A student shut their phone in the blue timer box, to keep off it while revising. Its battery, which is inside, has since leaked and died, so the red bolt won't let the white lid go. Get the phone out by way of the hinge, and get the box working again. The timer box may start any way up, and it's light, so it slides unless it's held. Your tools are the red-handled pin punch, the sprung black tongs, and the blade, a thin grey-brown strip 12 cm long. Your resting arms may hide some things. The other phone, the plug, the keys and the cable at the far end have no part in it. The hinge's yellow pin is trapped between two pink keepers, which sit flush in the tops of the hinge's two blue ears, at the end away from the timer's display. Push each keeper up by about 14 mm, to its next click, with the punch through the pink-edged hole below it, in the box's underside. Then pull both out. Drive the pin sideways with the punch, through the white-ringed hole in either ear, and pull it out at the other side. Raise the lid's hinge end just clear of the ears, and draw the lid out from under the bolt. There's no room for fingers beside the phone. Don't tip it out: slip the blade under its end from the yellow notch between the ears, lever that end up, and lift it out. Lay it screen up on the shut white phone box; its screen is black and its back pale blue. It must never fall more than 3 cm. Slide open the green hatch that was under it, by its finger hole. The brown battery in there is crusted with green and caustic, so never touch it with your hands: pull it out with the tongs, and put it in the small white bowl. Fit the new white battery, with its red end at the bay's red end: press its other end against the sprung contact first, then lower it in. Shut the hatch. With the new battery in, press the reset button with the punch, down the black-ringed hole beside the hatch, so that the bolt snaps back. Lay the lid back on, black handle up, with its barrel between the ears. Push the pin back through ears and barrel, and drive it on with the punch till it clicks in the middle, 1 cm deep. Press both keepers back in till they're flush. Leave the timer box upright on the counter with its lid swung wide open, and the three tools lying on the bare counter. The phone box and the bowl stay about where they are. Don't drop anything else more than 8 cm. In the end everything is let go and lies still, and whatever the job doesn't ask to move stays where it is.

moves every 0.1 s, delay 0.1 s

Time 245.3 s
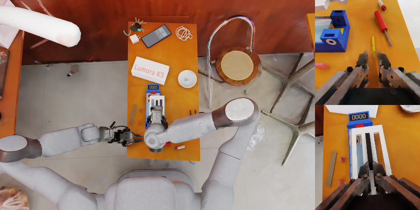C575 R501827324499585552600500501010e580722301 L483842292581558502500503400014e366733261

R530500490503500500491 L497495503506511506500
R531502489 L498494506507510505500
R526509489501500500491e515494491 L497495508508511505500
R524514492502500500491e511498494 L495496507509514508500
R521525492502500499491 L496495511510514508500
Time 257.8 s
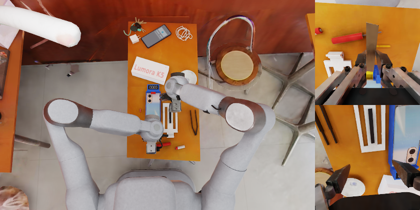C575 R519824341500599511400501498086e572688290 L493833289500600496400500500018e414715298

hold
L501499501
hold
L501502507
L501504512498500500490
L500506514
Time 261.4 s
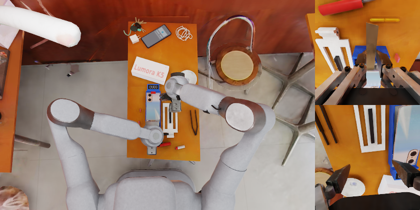C575 R519824341500599511400501498086e571688290 L493836302500598521400500499018e413724299

hold
R489500496498500500500
R479500493496500500500
R469501493494500500500
R466502493493500500500e486516515
R472502496496499501500e494518513
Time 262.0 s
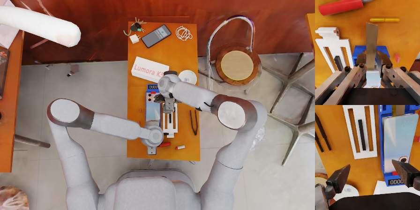C575 R511824336501600504400501499086e566689292 L493836302500598521400500499018e413724299

R474502495496500502500
R478502494496500500500
R479502497497500500500e495517511
R483502498497500500500e503520510
R486502498497501502500
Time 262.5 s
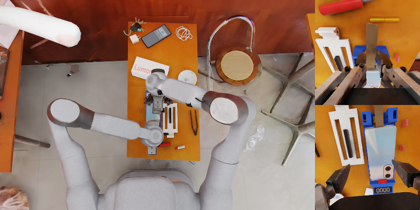C575 R499825333502600496400502498086e562697298 L493835302500598521400500499018e413724299

R490503499
R493504499
R493504499499500500500e504517507
R493503499e507520507
R491504499498501501500
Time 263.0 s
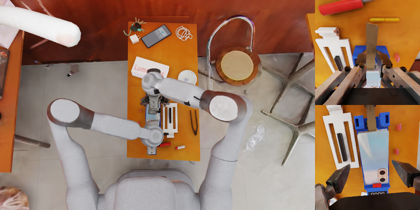C575 R495827331501600494400501497086e562702300 L493835302500598521400500499018e413724299

R492504499
R495503501
R498501501e506510503
Re507509502
R499501501
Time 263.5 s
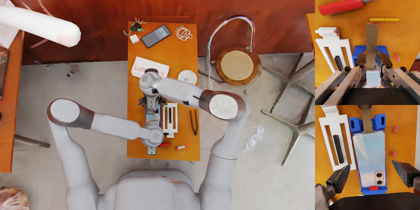C575 R493828331501600492400501497086e563706302 L493835302500598521400500499018e413724299

R500500502
R500500502
R500500502
R500500502
R500500502
R501500502
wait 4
R500509501
R500516501
R501517499
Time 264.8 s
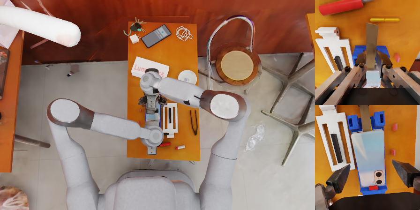C575 R493830332500600493400500498086e564709302 L493835302500598521400500499018e413724299

R501511499e506516504
R500509499e507517504
R497508497
R499508498
R499508499
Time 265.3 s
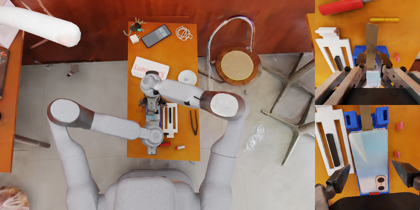C575 R493835331501600492400501498086e565715304 L493835302500598521400500499018e413724299

R500508499e504512502
R500507499e505513502
R499505498
R499503499
R500501500500501500460
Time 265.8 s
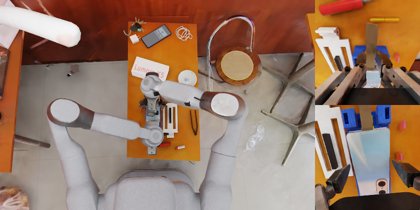C575 R493838331501600492400501498086e566718305 L493835302500598521400500499018e413724299

R499500500500500500460
R499500500500500500460
R500500499500500500460
R500500499500500500460
R499500500500500500460
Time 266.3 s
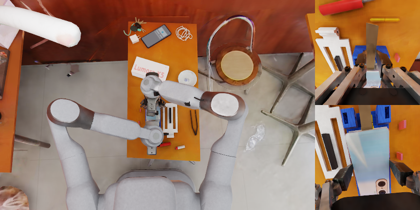C575 R493838331501600493400501498073e566718305 L493835302500598521400500499018e413724299

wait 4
R500499495 L499500489
R500498491 L499500479
R500497488 L500500473
R500497488 L500501472
R500488491e510499497 L500496476
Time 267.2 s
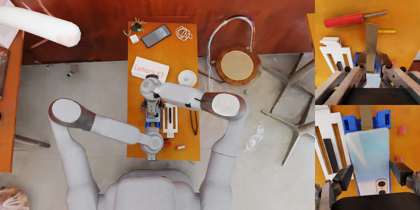C575 R493838328501600493400501499073e567718304 L493835295500598522400500499018e414724300

R499479494e511496496 L499492479
R498475496 L487492493501500500490
R498475496 L475495504
R499480498501499503490 L467499511
R499484500502498505490 L465502512
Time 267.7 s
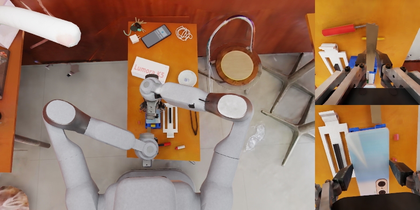C575 R493829325500600492400500499073e571715303 L487832291500597522400500499018e409722297

R500486499502498505490 L464504512
R499490499501499504490 L478503506
R498493499503498508490 L479506506
R498495499505496513490 L473510510500499500490
R501495496503497510490 L475509508
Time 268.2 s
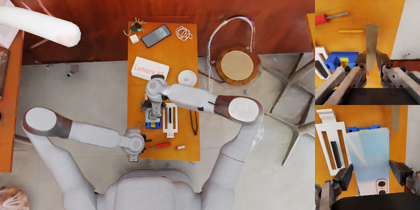C575 R492824326486599498401486494073e581714298 L471835297500597523400500499018e394721289

R500495495504497511490 L483514505
R497494497506494515490 L485521505
R500494495505494516490 L488527501
R499493494505495516490 L494527499
R498492494506495516490 L498518499
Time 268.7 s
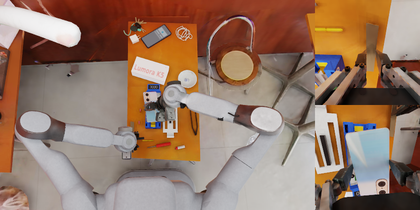C575 R491821326462592505409463483073e599720289 L465845299500597523400500498018e389724286

R499493494506494516490 L499509498
R499493493505494516490 L500503500500500500514
R499492494505494516490 L500502499499500500508
R498491494505493516490 L499501500500500500506
R498492495504493516490
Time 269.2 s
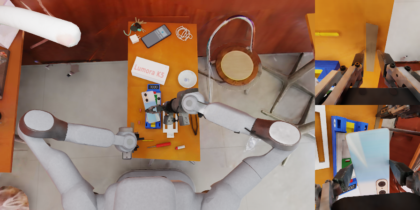C575 R490817325438578509424443469073e613728279 L465847298499598522400500498025e389726287

R499492495504493516490
R500493498504493515490
R501493498502492515490
R500493499502492516490
R501495501502493516490e499506501
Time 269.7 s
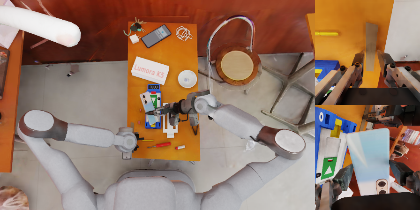C575 R489812322416554500453426453073e619737272 L465847298499597522400500498025e389726287

R501495500502493515490e496505506
R501498500502492514490
R499497500502492515490
R500498499501492515490
R500497499501492516490
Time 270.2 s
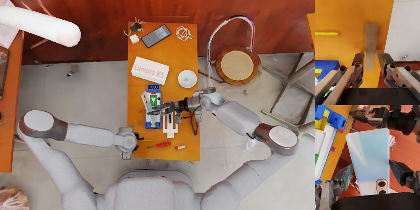C575 R488808321405527488484418445073e616742275 L465847298499597523400500498025e389726287

R499497501502493516490
R499498501502493515490
R499499500501496509490
R499501502
R499498500
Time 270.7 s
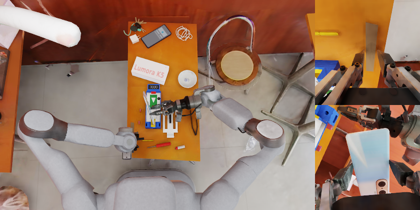C575 R488807321403508479505418443073e610749281 L465847298499597523400500498025e389726287

R499497500
R499497500
R499497500
R499497499
R499497499
R499497500
R499497500
R499497499
R499497499
R499497499
R499497499
R499497499
R499497499
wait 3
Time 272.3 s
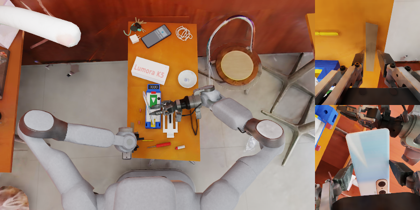C575 R488807321403508479506418443073e610749281 L465847298499597523400500498025e388725285

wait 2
L502490502500502497500
L503480504500503494500
L504476509502506489508
L506477511503509485508
L503480511502508485516
L503481512502508485512
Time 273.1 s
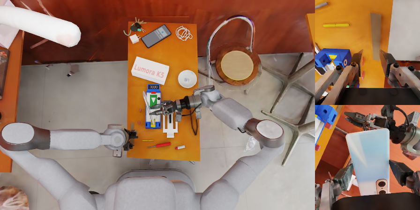C575 R488807321403508479506418442073e610749281 L468838301520595523402518509033e375722272

L503481513502508484518
L503482515502508484512
L503482516502508485518
L502483516502508485512
L502483517503508485518e488512477
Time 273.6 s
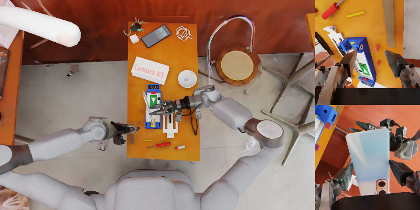C575 R488807321403508479506418442073e610749281 L472828307554582519417548529061e362726251

L502484517502507485512e492511484
L503483517502507484517
L502484518502508485512
L501485518502508485512
L502485518503508485507
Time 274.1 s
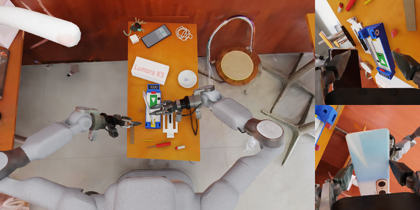C575 R488807321403508479506418442073e610749281 L474819312576564511438567542081e360730247

L503486518502508485500
L504485517502508485500
L504486518502508486500
L505486517502508486500e515506529
L506486518503508485500
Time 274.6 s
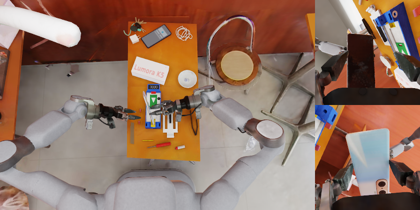C575 R488807321403508479506418442073e610749281 L478809319594535497472580553086e364734258

L506489517502509485500
L510491516502507489500
L512492516502504493500
L511491512501502495500
L510495509
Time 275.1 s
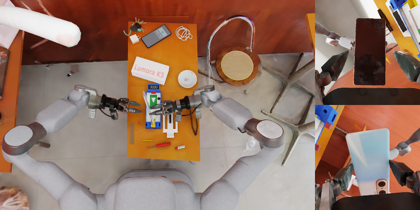C575 R488807321403508479506418442073e610749281 L483805324598518487493582557086e371738270

L510497506
L511497504
L509497504
L509497503
L509497503
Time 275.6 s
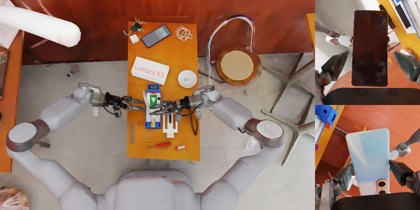C575 R488807321403508479506418442073e610749281 L487804326598517487493582557086e374739273

L508497503
L506497503
L505498502
L503498502501500500460
L502498502501500500460
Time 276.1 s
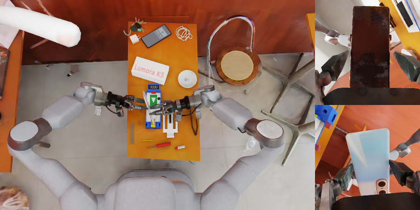C575 R488807321403508479506418442073e610749281 L489803327598517487493582557078e375739274

L502498502500500500460
L501499502500500500460
L501499502501500500460
L501499502501500500460
L501499502
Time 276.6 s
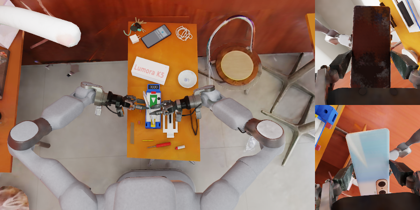C575 R488807321402508480505418442073e610749281 L489803327598516487494582557073e375739274

L501499502
L501499502
L501499501
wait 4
R500500500500499500515
R500500500500499500515
R500500500500500500513
R501503501500501499505
R501504502
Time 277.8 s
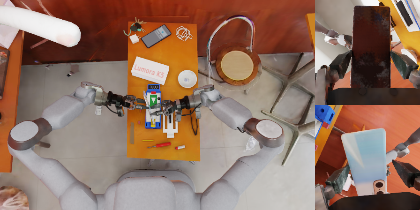C575 R488806320403507478507418443088e610749281 L489803328598517487493581558073e375739274

R502504502
R502504502
R508504504
R513503505
R515504506
R513505506
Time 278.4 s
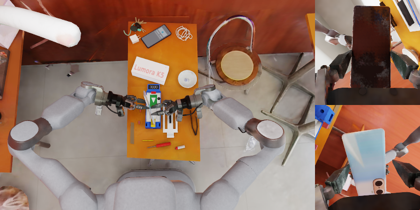C575 R490804321403506478508419443088e611749280 L490803327598516487494581558073e375739274

R511506505
R511506504
R512507504
R512507505
R509507504
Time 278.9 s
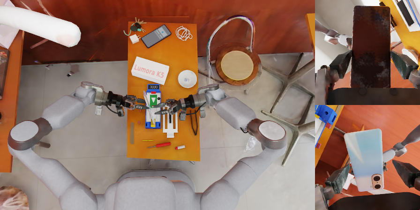C575 R493804322403506478508419443088e612748279 L490803327598516487494581558073e375739274

R505506503
R504506502
R504506502
R504507502
R503507502
R502505502
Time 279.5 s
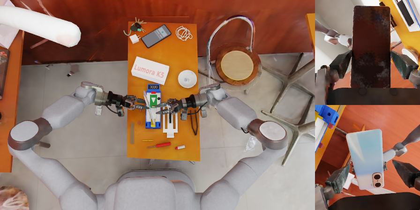C575 R495805322403507478507418443088e612748279 L490803327598517487494581558073e375739274

R502505502
R502505502
R502505502
R502503501
R501502501
hold
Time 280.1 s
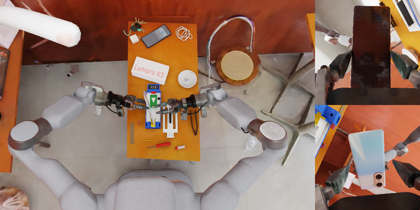C575 R495805323403508479506418442088e613749278 L490803327598517487494581558073e374738273

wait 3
R511501499497502501500 L500502506496495504490
R521500498494504503500 L500504512492489508490
R523500496489507506500 L500501512491488509490
R519501495486509508500 L501502509491488509490
R517502492485509508492 L501502510491487508490
R517501491485509508492 L501503509490487508490
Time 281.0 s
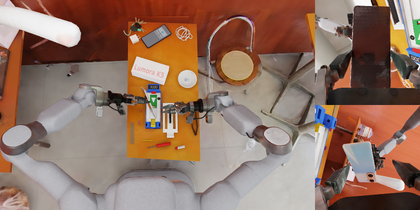C575 R505805322400495492508410458086e618751272 L489806336594532507468586539073e371734269

R516500491485510509490 L501503509490488507490
R516501491485510509494 L502502510490488507490
R516501490485509508492 L501503511489487507490
R516500491486509508495e511507476 L501503511489487506490
R516500491486509509492e511507475 L501504513489487505490
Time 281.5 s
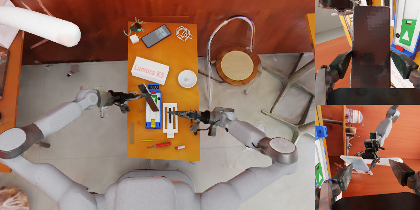C575 R513805320403481513517403481073e623753262 L488809343585547522450586509073e370729268

R516500492485510509494 L502505513489487504490
R516499492485510509492 L502505515489487504490
R516499491486509509495 L502505515488488503490
R515500491485509509492 L501505516488487502490
R515500491485510508494 L499506519489487502490
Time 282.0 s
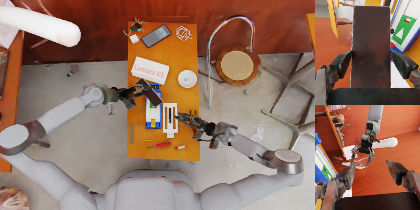C575 R522805318411473536530405503063e628754252 L487813351575558530447581476073e374726272

R515500490485509508492 L501505519488487501490
R516501490486509509495 L501505521487487500490
R515501491486510509492 L500505521487488499490
R515501491485510509494e506495479 L499506522487487499490
R515500491485509509492e506494479 L499507522487487499490
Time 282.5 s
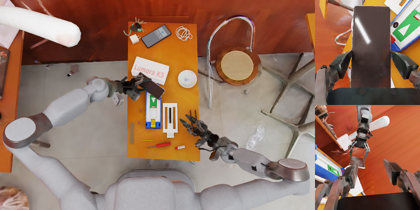C575 R531806314424473559546414520052e631751244 L487816361568566532457571445073e380725278

R516500492486509509495 L500506522487488498490
R515501493486510508493 L499507522486489499490
R515503492485510508495 L498507523485489499490
R514504491485509509500 L499506523485489500490e517511515
R514505492486509509500 L498507523485489501490e518512515
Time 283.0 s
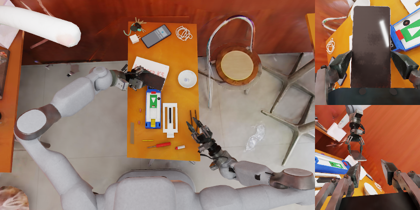C575 R539807312438480576561427531044e633748237 L486820369564572527471555422073e387727285

R513506492486509509500 L501506522485490500490
R513507493485510509500 L499506521485491501490
R511510493485510509500 L498506521484491503490
R509511493486509509500 L498506521484491504490
R507513495486509509500 L498506521485491504490
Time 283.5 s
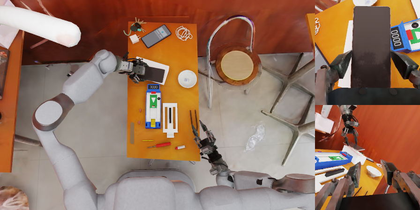C575 R547813310457496590578449536043e634745233 L486824378557581511485524404073e403733295

R506514496486509508500 L496507521485491505490
R502514497486509509500 L497510520486492505490
R500515498486510509500 L498513520488493505490
R497515498486509509500 L496510513493495503490
R496515498486509509500e499506500 L495504509499497501490
